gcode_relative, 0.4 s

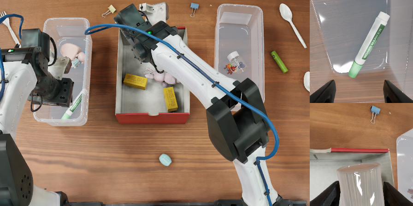R 464 -34 127, 57 -32 -75, -6 -93 36, 44. L 298 260 97, 1 -4 -100, -12 -99 4, 51. Camera 26 10 906, 31 0 -95, -1 -100 0

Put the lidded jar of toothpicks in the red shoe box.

T1 G91 G1 X2.6 Y0.3 Z-38.7 A0.5 B-0.2 C0.0 S0.0
T2 G91 G1 X2.6 Y-1.5 Z-26.1 A-0.8 B-1.2 C0.1 S51.4
